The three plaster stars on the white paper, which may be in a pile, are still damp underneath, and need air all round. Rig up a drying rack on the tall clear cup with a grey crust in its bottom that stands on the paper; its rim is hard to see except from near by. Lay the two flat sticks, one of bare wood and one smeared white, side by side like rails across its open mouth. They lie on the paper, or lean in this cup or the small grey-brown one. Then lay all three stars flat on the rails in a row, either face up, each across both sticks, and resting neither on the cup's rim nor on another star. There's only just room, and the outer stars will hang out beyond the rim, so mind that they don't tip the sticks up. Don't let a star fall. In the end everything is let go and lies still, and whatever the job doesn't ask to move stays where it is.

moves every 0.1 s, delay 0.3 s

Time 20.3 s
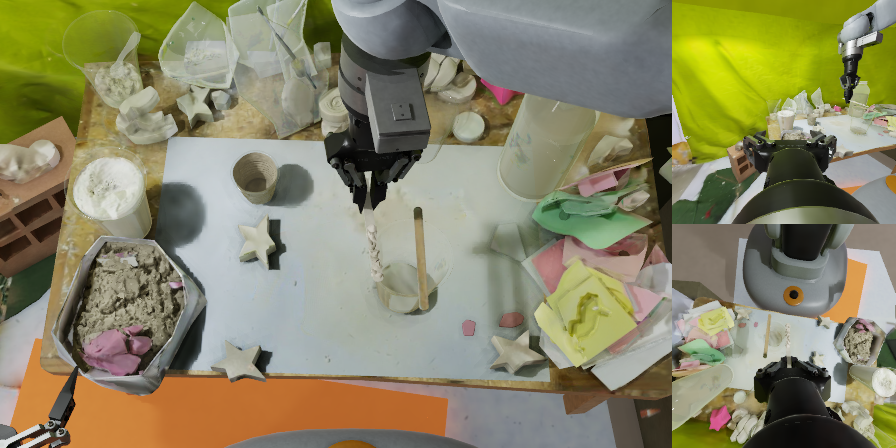C568 R507710340497598482401495487009e578598309 L422710304525525593597500474102e440670153

R505505497497503499491
R506507497498503499491
R508508496498503498491
R506505497498502498491
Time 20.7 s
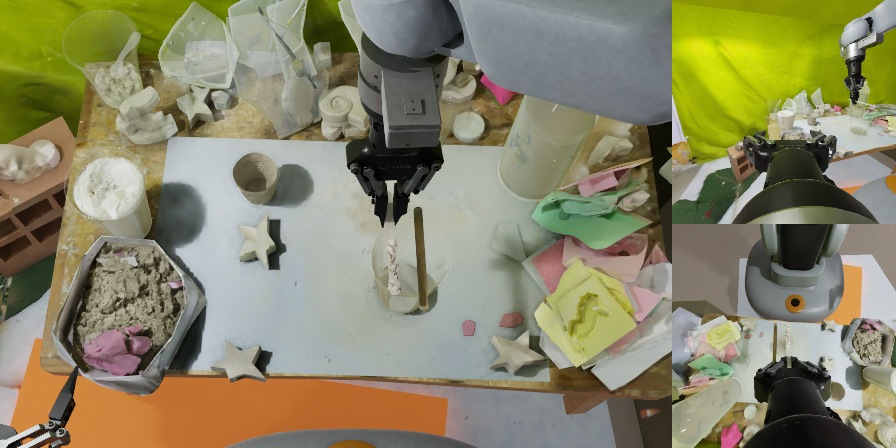C568 R512711337500597474400499495009e581601309 L422710304525525593597500474102e440670153

R503505499
R501506501
R500507500
R500507500e503509501
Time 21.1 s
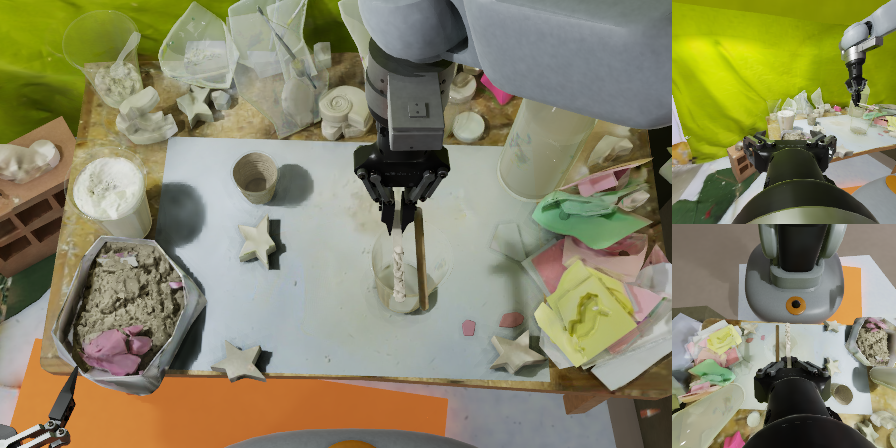C568 R514713335501596472400500498009e581603309 L422710304525525593597500474102e440670153

R500507500e503509501
R499505500
R500502501
hold
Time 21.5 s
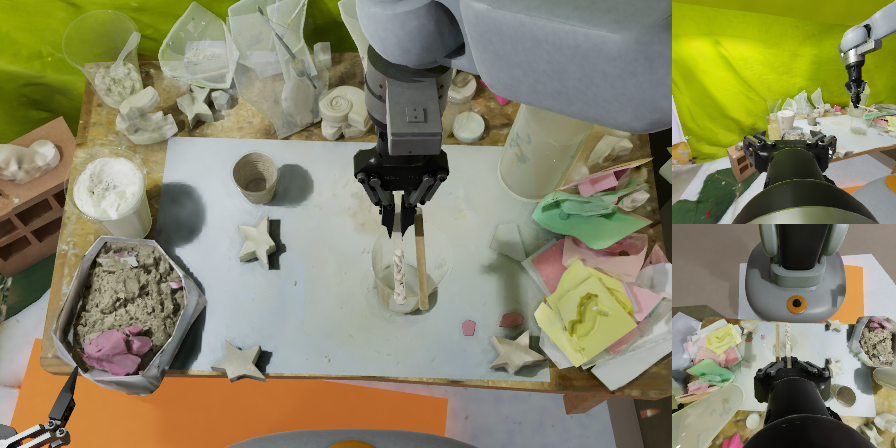C568 R514715335502596471400501497009e581605310 L422710304525525593597500474102e440670153

hold
hold
R499500501501500501514
R499500501500500501512
R500500499500500500510
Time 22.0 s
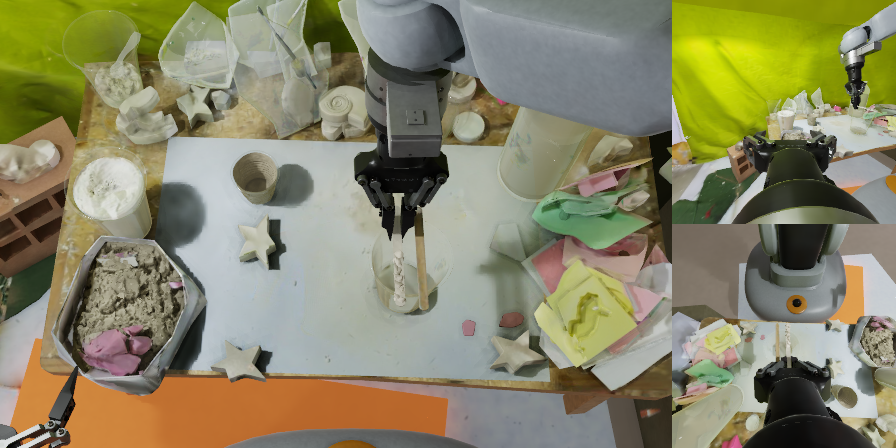C568 R514716335502596471400501498009e581606310 L422710304525525593597500474102e440670153

hold
hold
hold
hold
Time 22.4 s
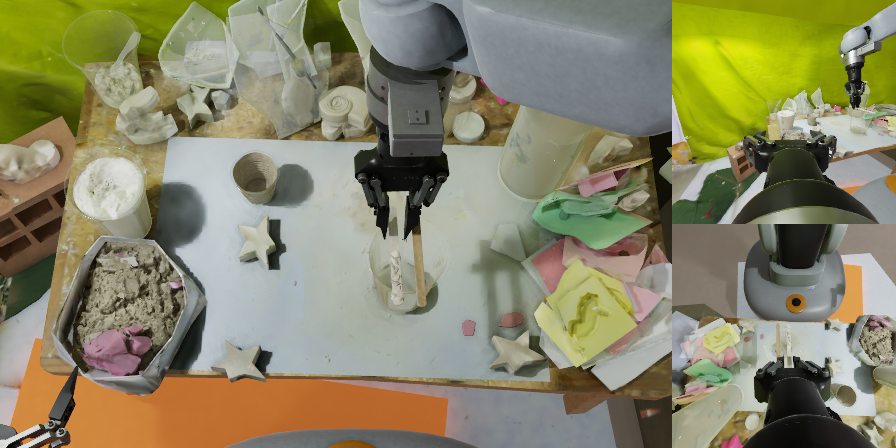C568 R514716336501596472400500498020e581606310 L422710304525525593597500474102e440670153

R498489501500502500540
R495477503500503500540
R488482506500510500540
R483492506500516500528
R482499504500517500516
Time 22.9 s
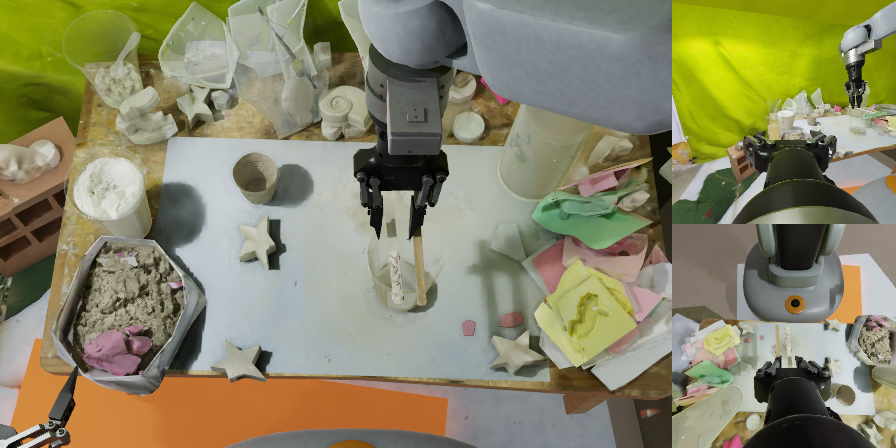C568 R514712335500596471400500500050e581605309 L422710304525525593597500474102e440670153

R481500503500517501507
R480501502499518501500
R480501502499518501500
R480503503500517501500
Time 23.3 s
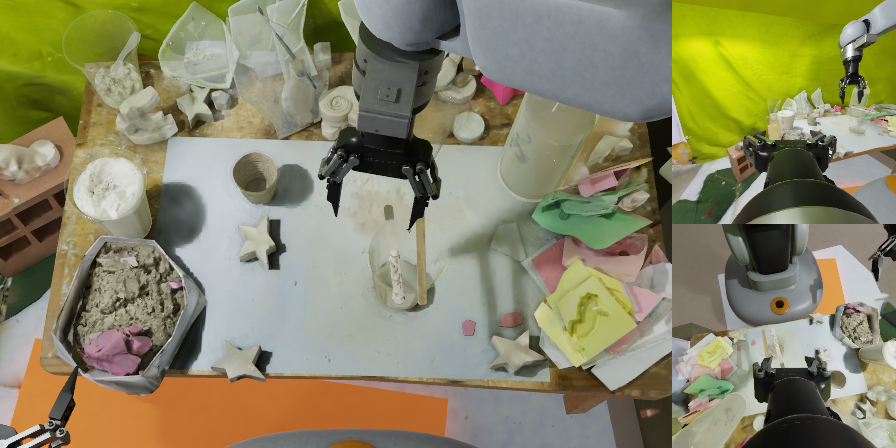C568 R506710338493596472403500525077e580603309 L422710304525525593597500474102e440670153

R481505502499517500500
R482507500499517500500
R483508501499517501500
R485509500499517501500e506516502
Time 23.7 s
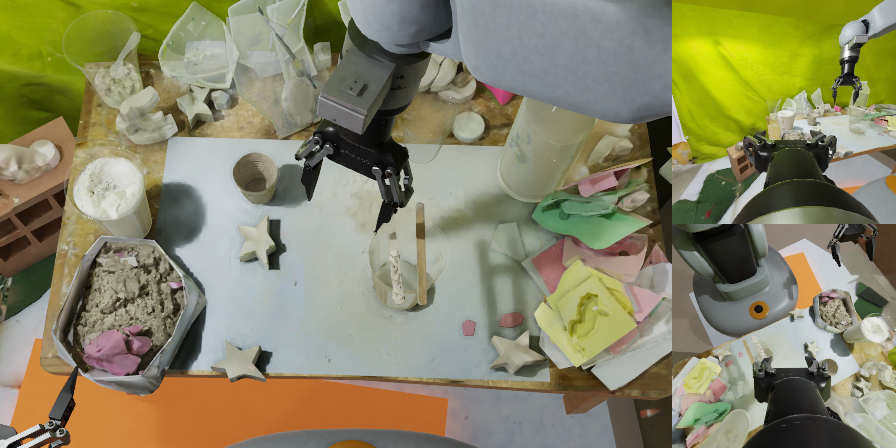C568 R498711339485595474413500550077e579604310 L422710304525525593597500474102e440670153

R486511500499518501500e507518502
R484512499499518502500
R485513499499517501500
R486515498499517501500
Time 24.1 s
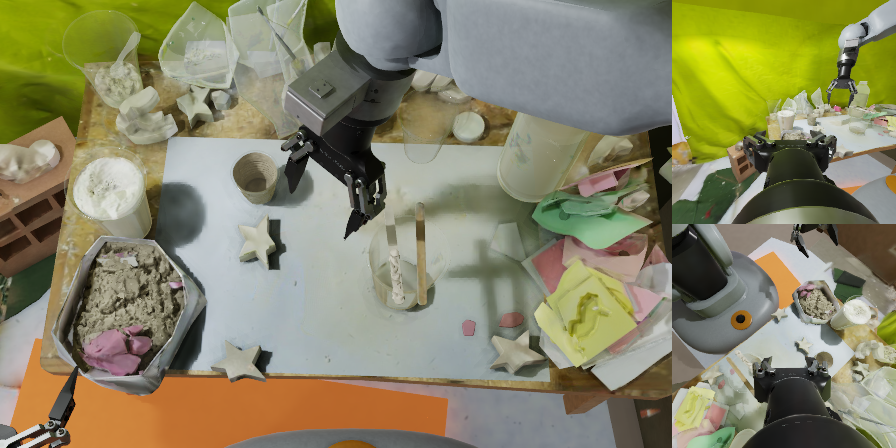C568 R493714341479595479427499569077e579607310 L422710304525525593597500474102e440670153

R487516498499517501500e504521501
R488516498498517500500e504523501
R485515498498517501500
R485515498499517501500
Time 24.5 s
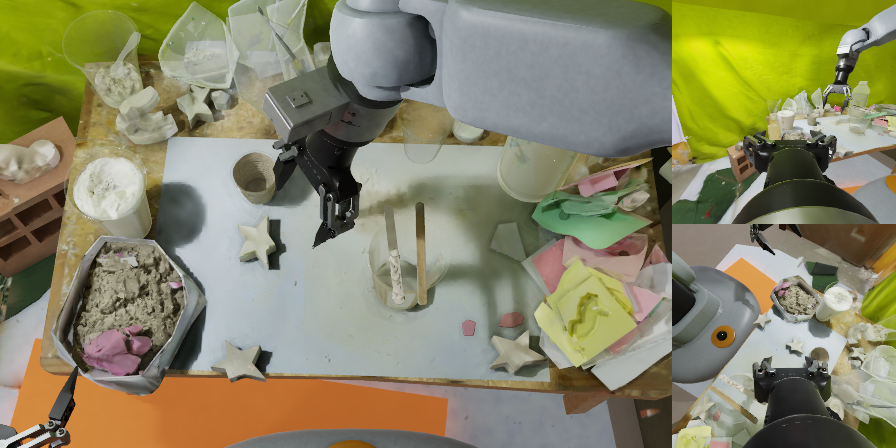C568 R487720342472595486451499587077e581614311 L422710304525525593597500474102e440670153

R486516498499517501500
R487515498498516501500
R488514497498514501500e496509501
R491510497499510501500e494500501
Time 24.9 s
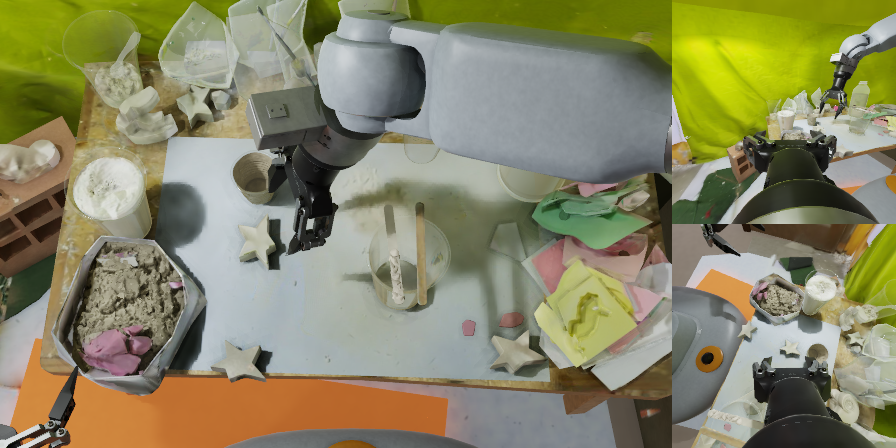C568 R482726343469595492473499596077e581621311 L422710304525525593597500474102e440670153

R496510498500506500500
R498509500500504500500
R498508498499503500500e492493502
R497506499500503500500e490487503
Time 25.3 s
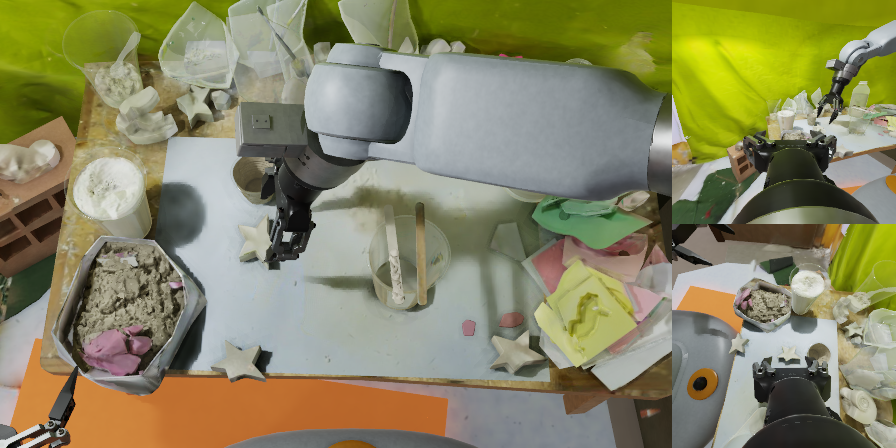C568 R478731344467594498492500600077e580624312 L422710304525525593597500474102e440670153

R500506503
R499506501500502500500
R498506500
R499505500500502500500e489486502
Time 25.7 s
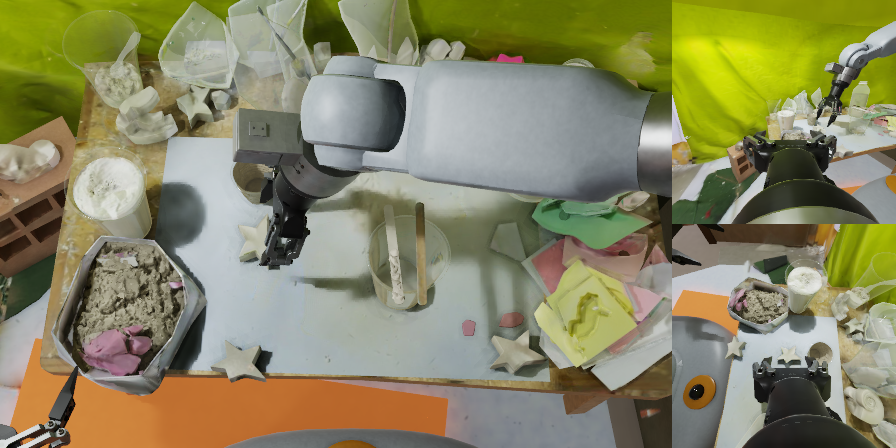C568 R477733343467594498496500600077e578623312 L422710304525525593597500474102e440670153

R499503500e489484502
R502501503
hold
hold
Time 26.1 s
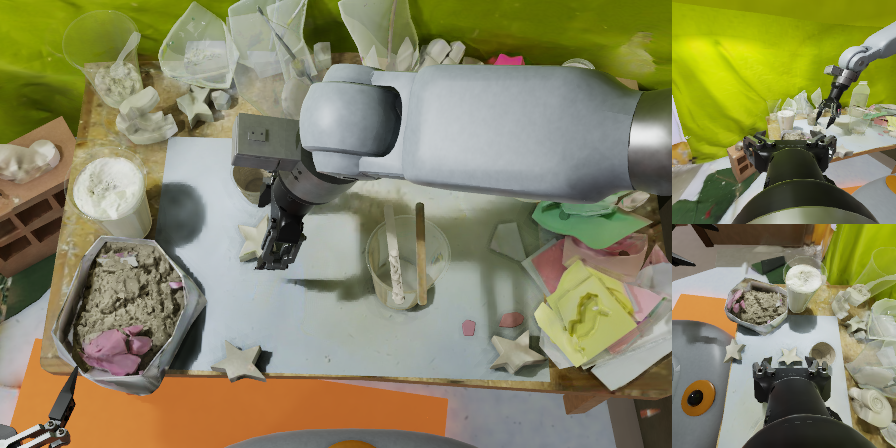C568 R476735343466594499498500600077e576621313 L422710304525525593597500474102e440670153

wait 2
R500506500500501500500
R500512500499502500500
R500517499
R500518500e490500502
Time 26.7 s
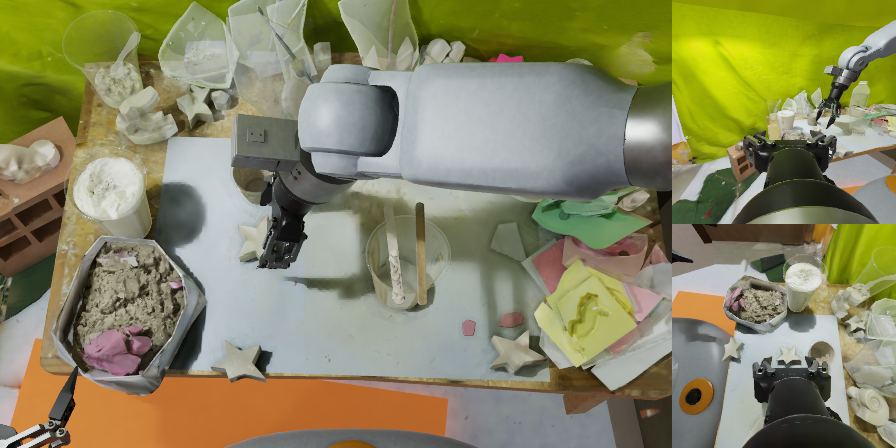C568 R477736343467594500499500600077e574620313 L422710304525525593597500474102e440670153

R501514500e489495502
R503509501
R502504502501500500460
R500501500501500500460
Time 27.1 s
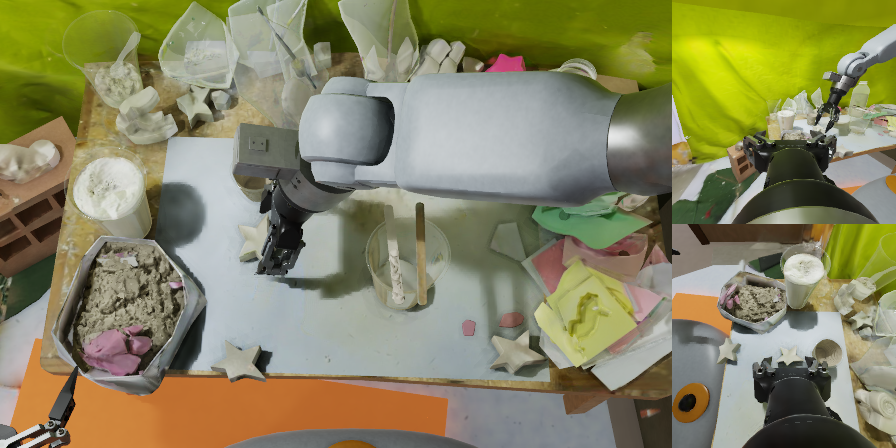C568 R476742343466594499500501600077e572622314 L422710304525525593597500474102e440670153

R500501499500500500460
R501501498499500500460
R501501498499500500460
R501501499500500500460
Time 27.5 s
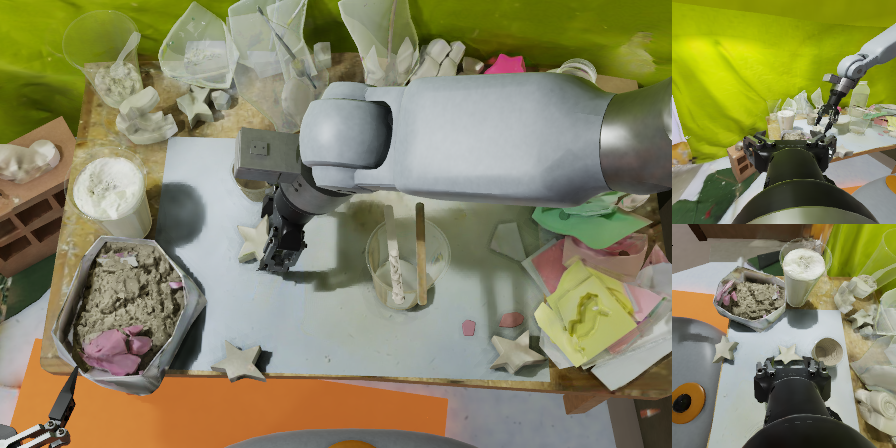C568 R476743344466594500500500600065e571621314 L422710304525525593597500474102e440670153

R501497500
R501492500
R501482500e499481499
R500474499e500474498
R500482501
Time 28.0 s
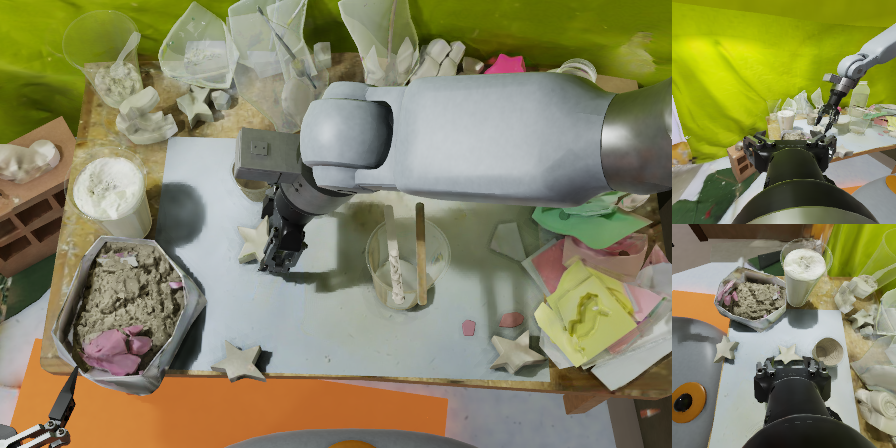C568 R477742343466594500500500600065e571620314 L422710304525525593597500474102e440670153

R500494499
R501500497
R501500498
hold
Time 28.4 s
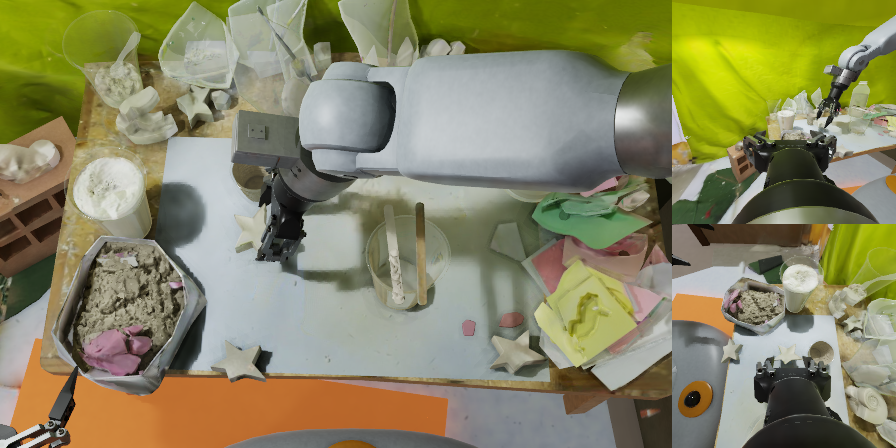C568 R476735344466594500500500600065e571614313 L422710304525525593597500474102e440670153

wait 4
R506493497500492500490
R512485496500485500490
R515480500501483500490
R515480501501483500490
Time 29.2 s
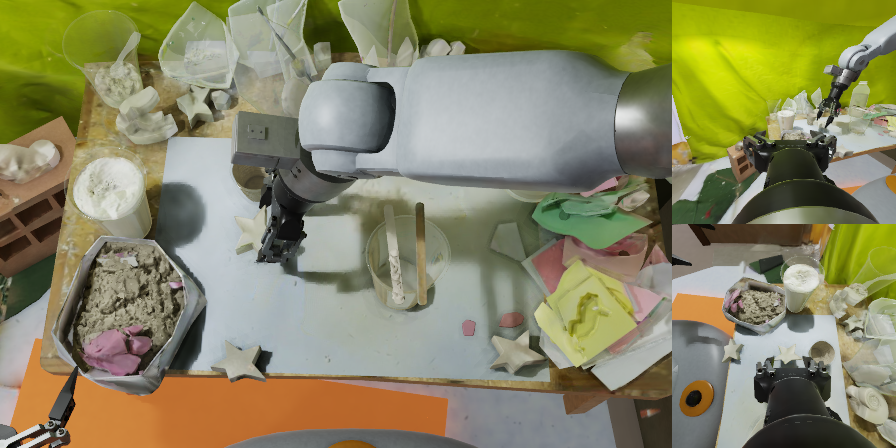C568 R477735343466594498497501600065e571613313 L422710304525525593597500474102e440670153

R515481501501483500490
R515481502501483500490
R515481502501482500490e510496497
R514480502501482500490e512500498
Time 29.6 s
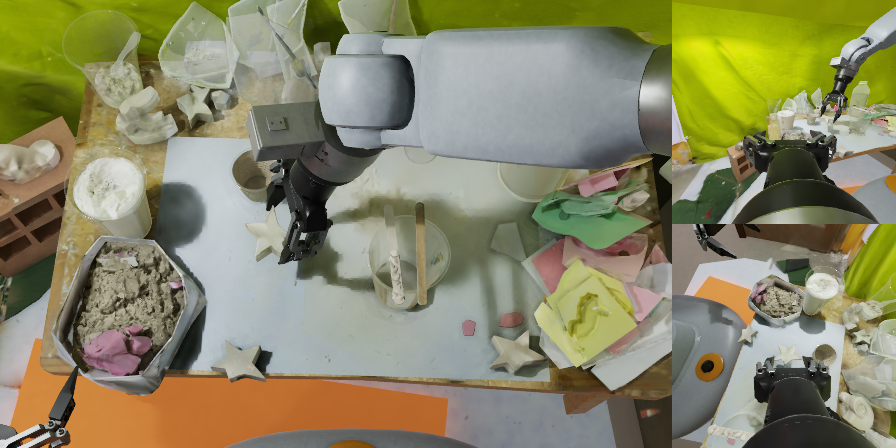C568 R482727340467594490472501596065e573606312 L422710304525525593597500474102e440670153

R510480500500484501490
R511480499500483501490
R513481500501483500490
R515483501501483500490e508500498
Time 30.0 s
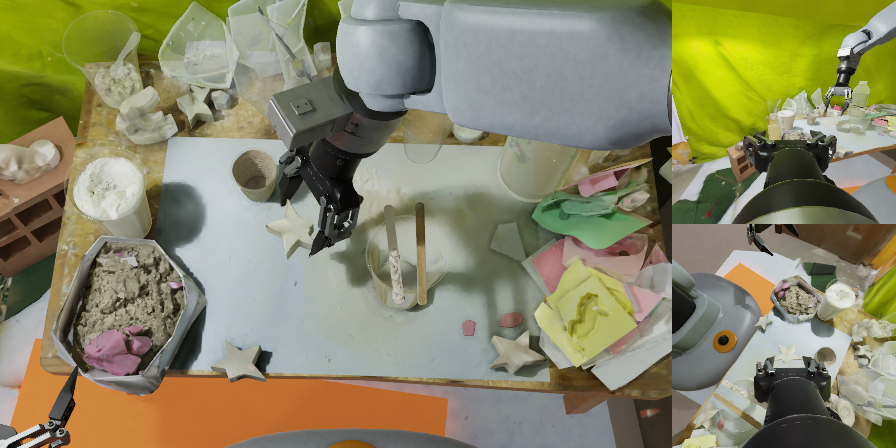C568 R489719339473594480444501583065e576602310 L422710304525525593597500474102e440670153

R515485500500482500490e509505499
R513486499500483501490
R515489498500483501490
R518490498500483501490
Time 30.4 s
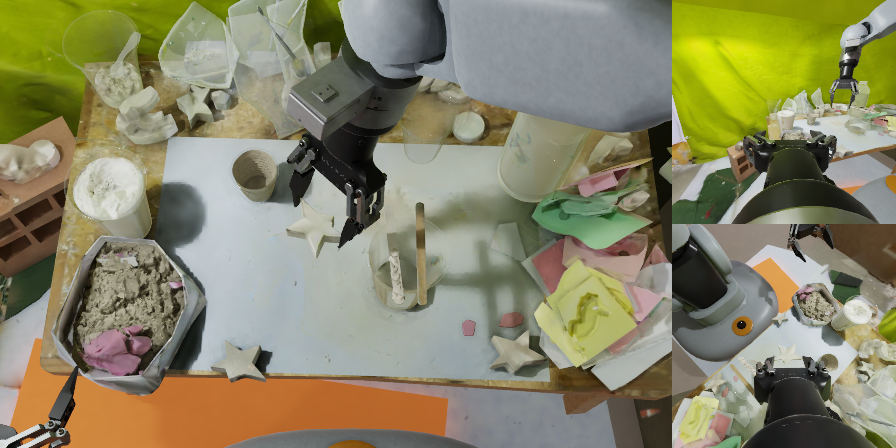C568 R495713338479594475426501568065e577600309 L422710304525525593597500474102e440670153

R519493499501483501490
R520495498501482500490
R521497496500482500490e507503499
R521499496500482500490e508504499
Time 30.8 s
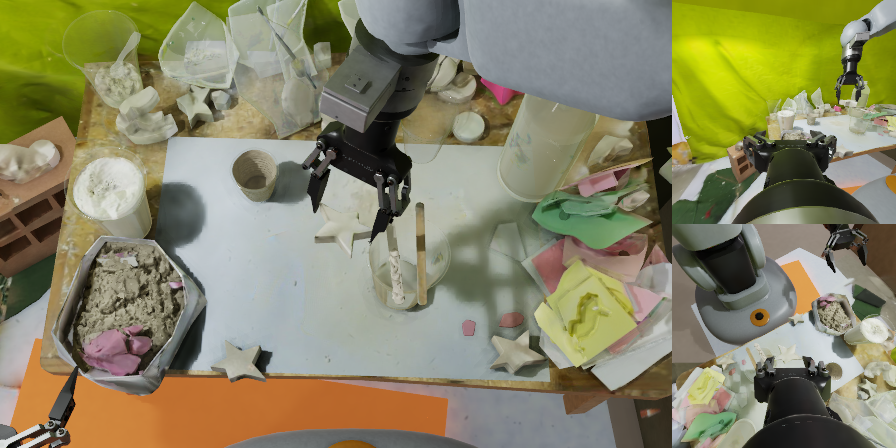C568 R501709336485594470411501546065e579600309 L422710304525525593597500474102e440670153

R520500495499483501490
R518500494499485500490
R513500496500490500490
R509503497500492500490
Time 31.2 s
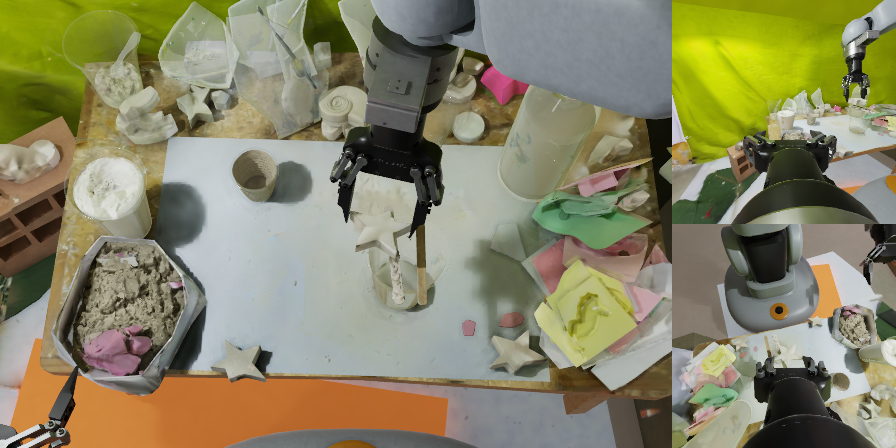C568 R511707334495594467402501518065e582600308 L422710304525525593597500474102e440670153

R508506498500493500490
R508507497500494500490
R504504497500496501490
R501504498
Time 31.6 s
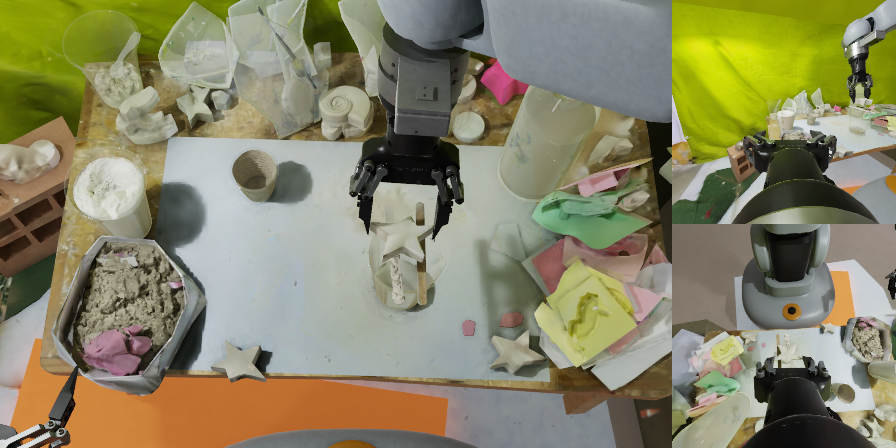C568 R516708333499594467400501506065e583600308 L422710304525525593597500474102e440670153

R499506499
R499507499
R499507499
R499507500
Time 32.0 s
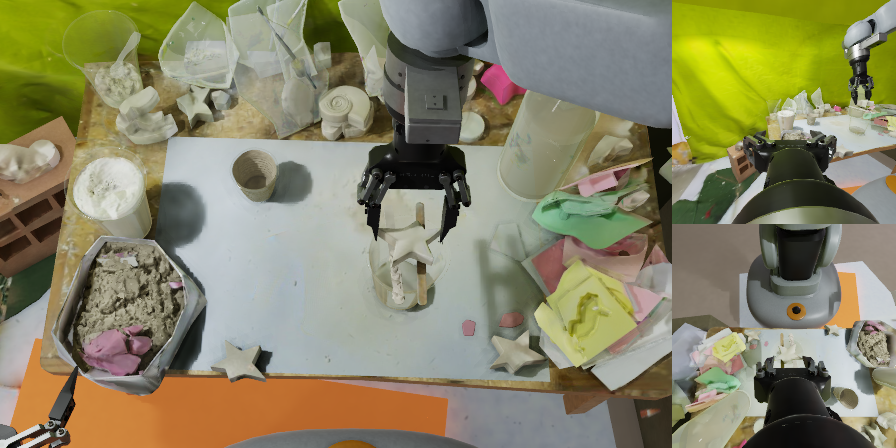C568 R517710332500594467400501501065e584601308 L422710304525525593597500474102e440670153

R499505500
R499503500
hold
hold
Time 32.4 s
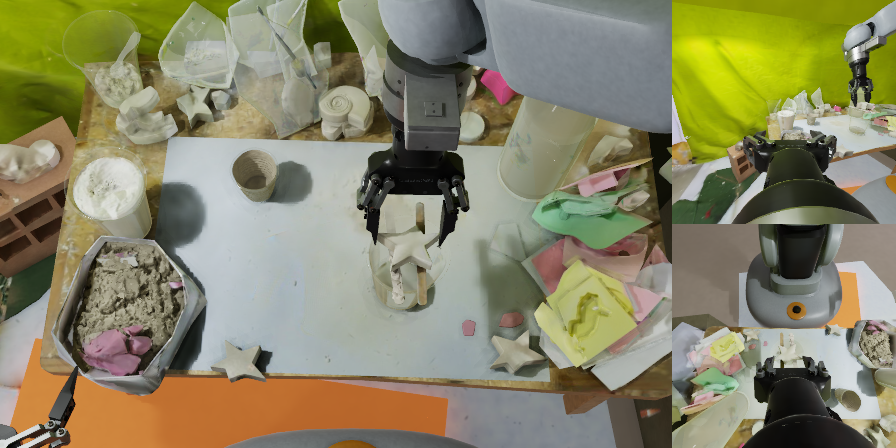C568 R517712332500594467400500501065e584603308 L422710304525525593597500474102e440670153

hold
hold
R500500500500500500517
R500500500500500500517
R500500500500500500514
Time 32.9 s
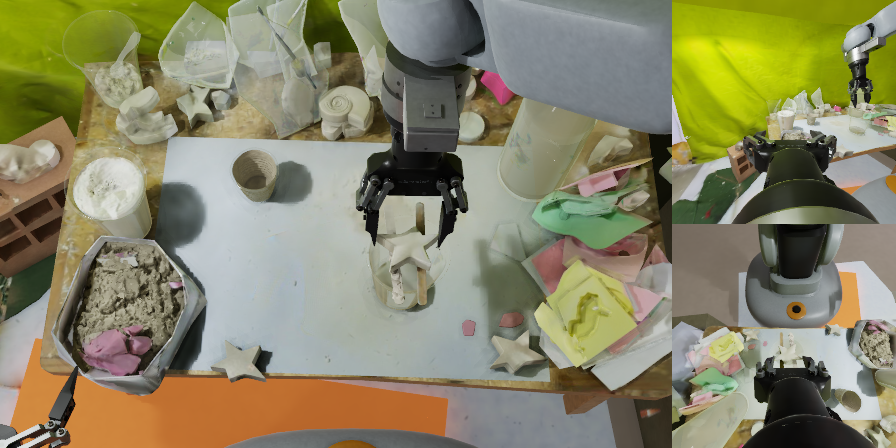C568 R517713332500594467400500501065e583603308 L422710304525525593597500474102e440670153

R500500500500500500505
hold
hold
hold
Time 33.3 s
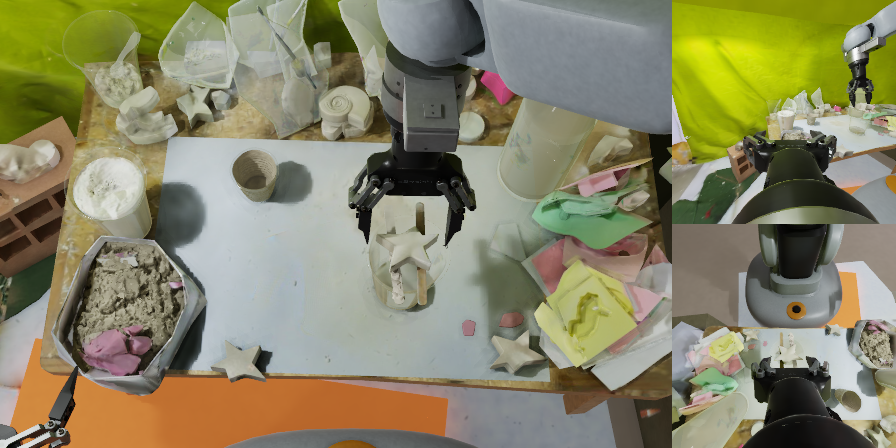C568 R517713332500594467400500501081e583602308 L422710304525525593597500474102e440670153

R497486500
R493473500
R481476495501502500500
R472486486502503500500
R470492480501502500500
R471501481501502500500
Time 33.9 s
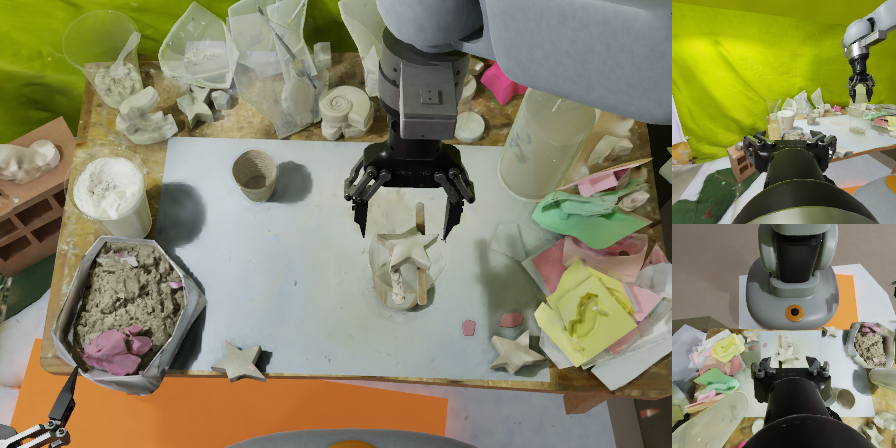C568 R515707332499594467400500503081e582600308 L422710304525525593597500474102e440670153

R471511482502503500500
R473515480501503499500
R475518480501502499500
R475521482501502500500e487520507
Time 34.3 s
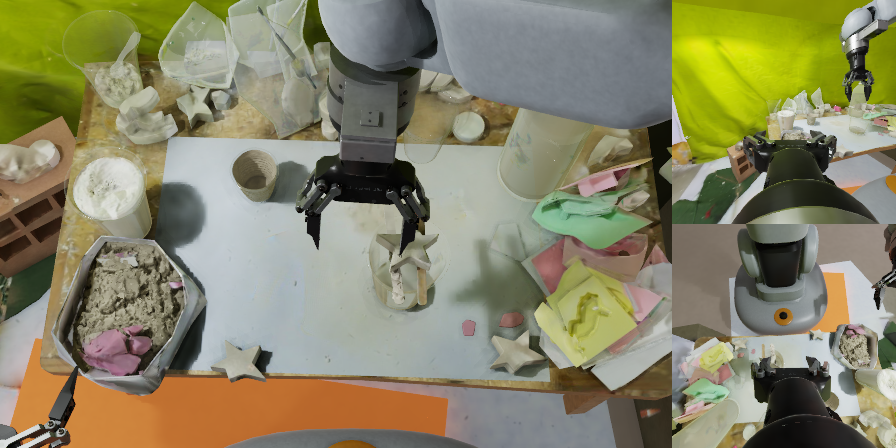C568 R501706325498595470400500509081e576598309 L422710304525525593597500474102e440670153

R476522482500502500500e489525508
R474522480500502500500
R473522481501503500500
R475521482e486526506
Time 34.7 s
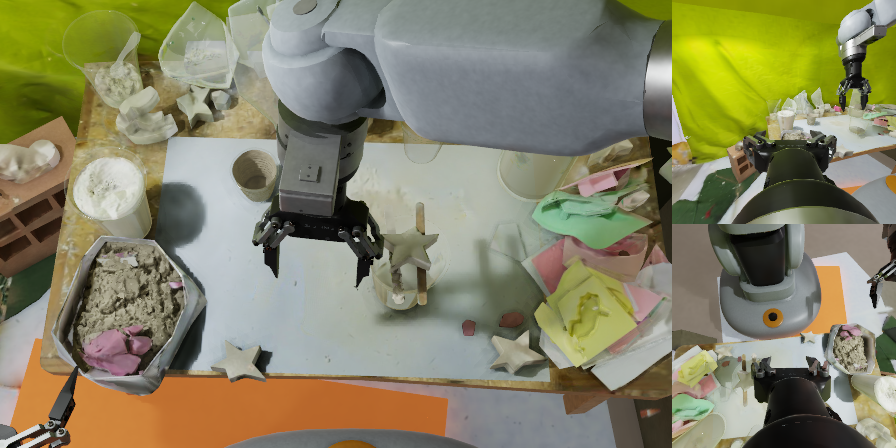C568 R492713320498596472401501512081e571602311 L422710304525525593597500474102e440670153

R476522483500502500500e488531505
R475520482500503501500
R479517485501503501500
R484513489e492524502
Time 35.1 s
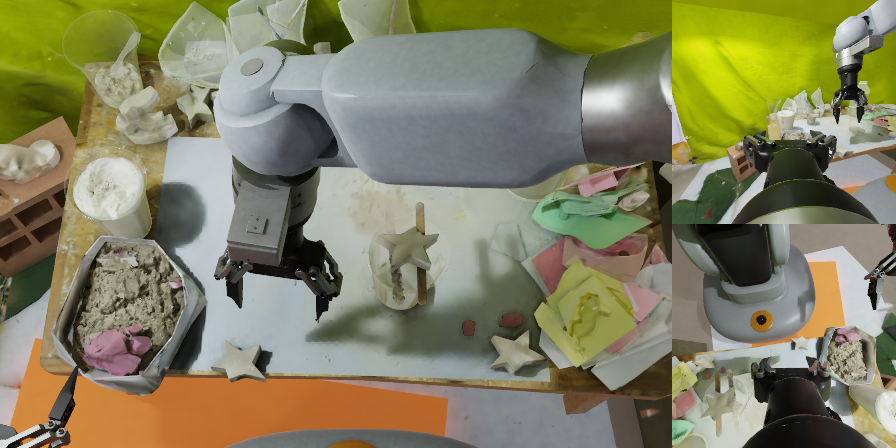C568 R482722314497596473401501516081e564611314 L422710304525525593597500474102e440670153

R492507493e499523501
R492507493
R494509497500502500500
R494510496
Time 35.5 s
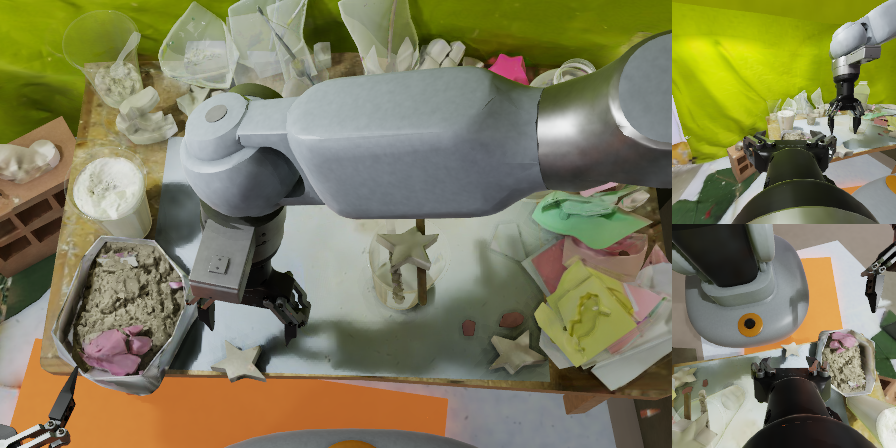C568 R474729309496597475402500518081e560619315 L422710304525525593597500474102e440670153

R496508497e499517500
R497506498e501519499
R496505496
R497505497
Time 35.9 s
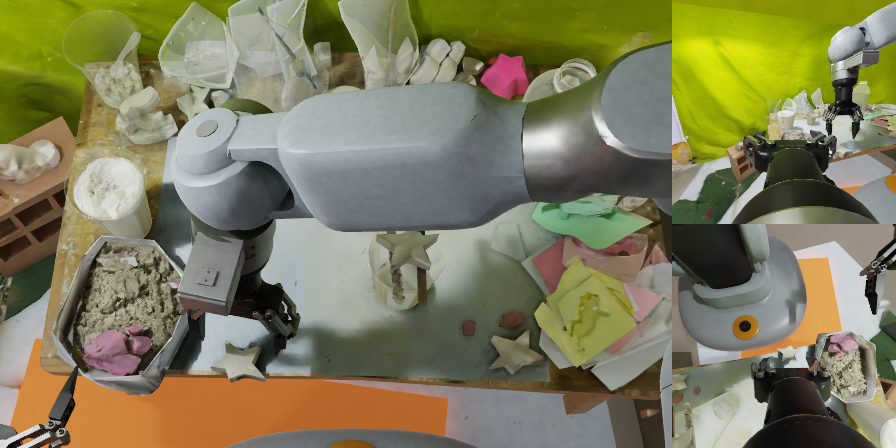C568 R472732309496597476402501519081e559624315 L422710304525525593597500474102e440670153

R497505498
R497505499500501500500
R498503499e501512499
Re502510499
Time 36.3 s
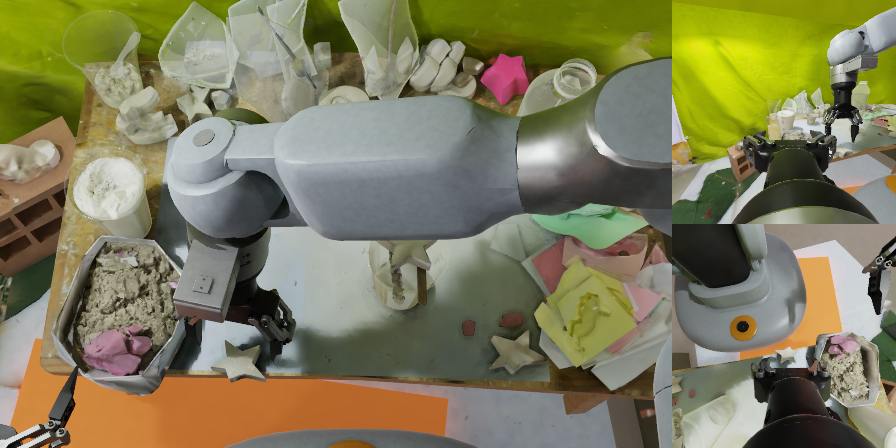C568 R470734307495597475402500520081e559629315 L422710304525525593597500474102e440670153

hold
hold
hold
hold
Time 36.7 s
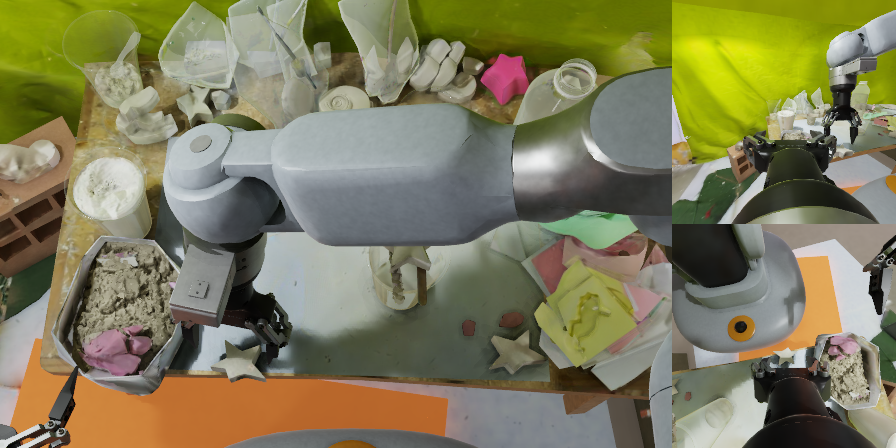C568 R469735307495597475402500520081e559631315 L422710304525525593597500474102e440670153

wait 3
R501503495
R501507490
R501509486
R502509486
R502512491e502516498
R501515497e502520497
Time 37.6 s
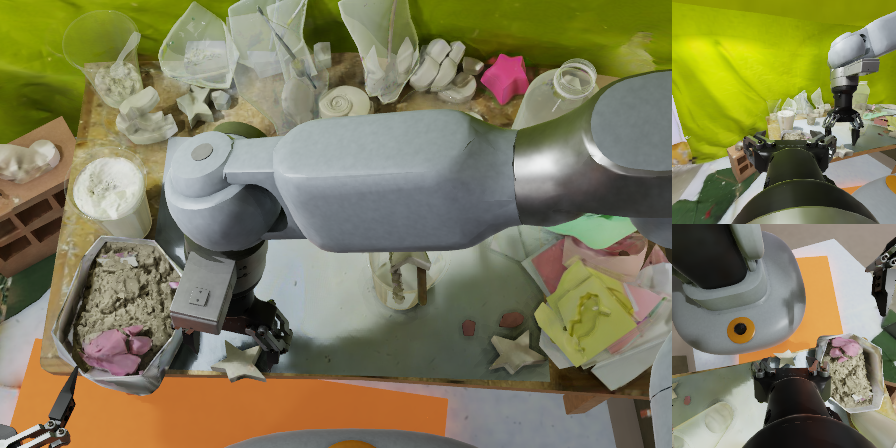C568 R470737304495597475402500521081e559633315 L422710304525525593597500474102e440670153

R499512497
R499508499
R499504500501500500460
R499502500501500500460
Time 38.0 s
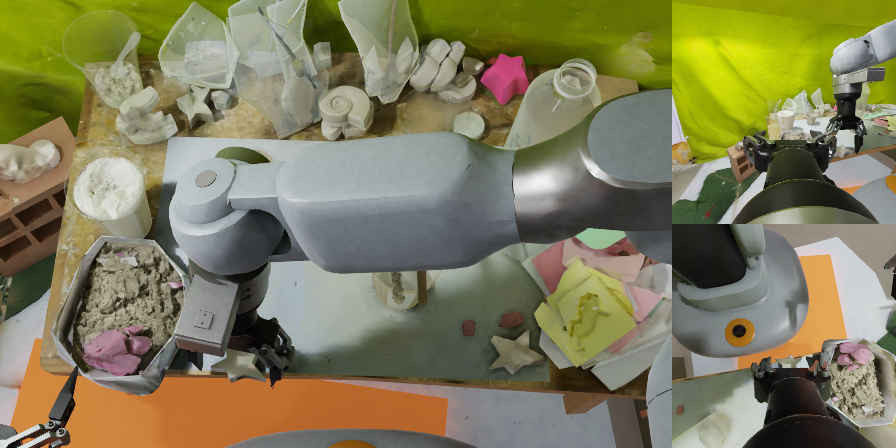C568 R470742302495597475402501521081e560637314 L422710304525525593597500474102e440670153

R499501500500500500460
R499501500500499500460
R499501500500499500460
R500501499500500500460
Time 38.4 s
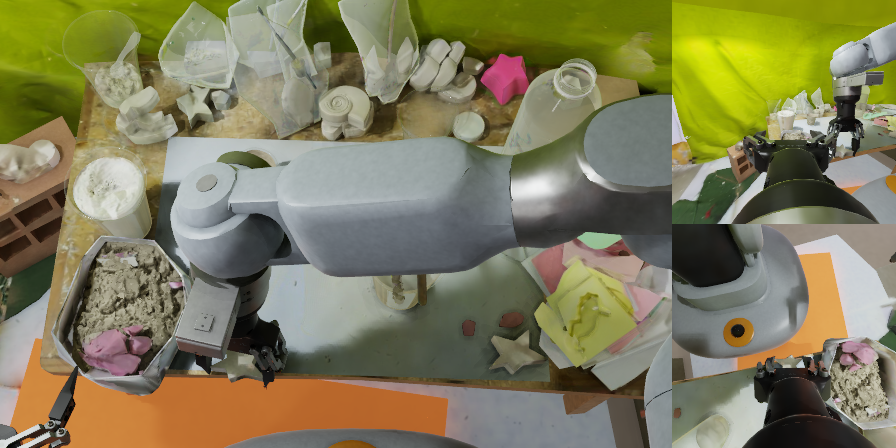C568 R470743302495597475402501521064e559638314 L422710304525525593597500474102e440670153

R500496499
R500492500
R500481501e505497500
R500474501e506494501
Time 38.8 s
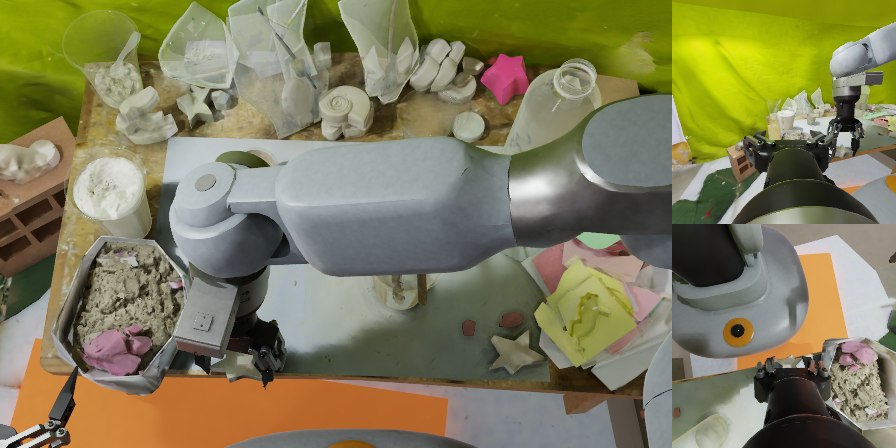C568 R470743302495597475402501521064e560638314 L422710304525525593597500474102e440670153

R497482500
R498493500
hold
hold
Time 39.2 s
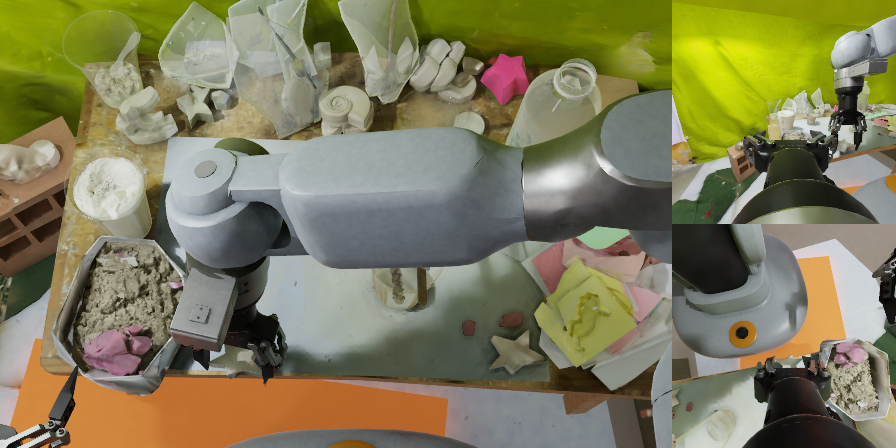C568 R470736302495597475402501521064e561637314 L422710304525525593597500474102e440670153

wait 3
R507491509500498500490
R513481519
R518471531501498500490
R522466536501497500490
R523464539501497501490
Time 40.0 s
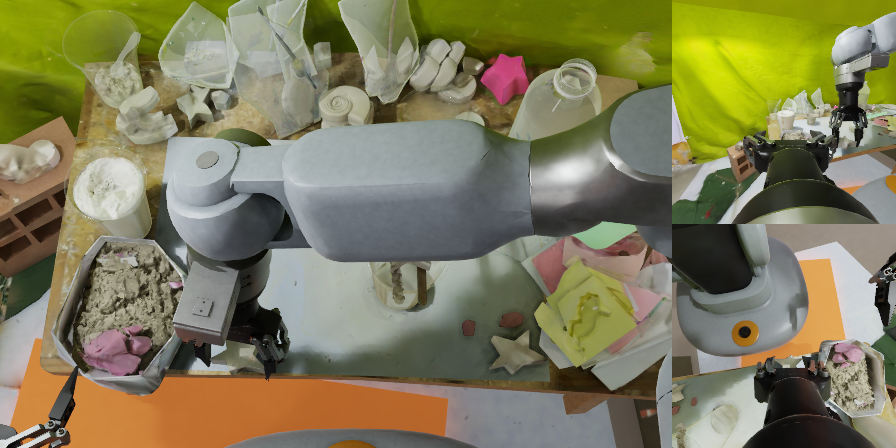C568 R472733304496597474402501519064e563634314 L422710304525525593597500474102e440670153

R523464539501497501490e516465499
R523464539501497501490e512462498
R525465542502497500490
R526466541501497499490
